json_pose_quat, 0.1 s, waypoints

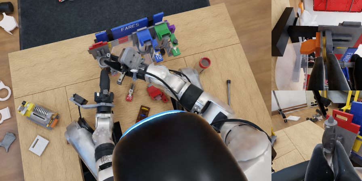R 367 20 337, 70 69 -20, 70 -72 -3, 10. L 350 49 273, 93 -38 2, -2 2 100, 5. Camera 118 34 942, 21 -9 -97, -38 -92 0
{"right": {"position": [0.367, 0.020, 0.337], "rotation": [0.250, -0.723, -0.281, -0.580], "gripper": 0.010}, "left": {"position": [0.350, 0.049, 0.273], "rotation": [0.597, 0.577, 0.393, 0.395], "gripper": 0.005}}

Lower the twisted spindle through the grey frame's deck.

{"right": {"position": [0.367, 0.019, 0.331], "rotation": [0.245, -0.724, -0.279, -0.581], "gripper": 0.000}, "left": {"rotation": [0.599, 0.579, 0.390, 0.391], "gripper": 0.000}}
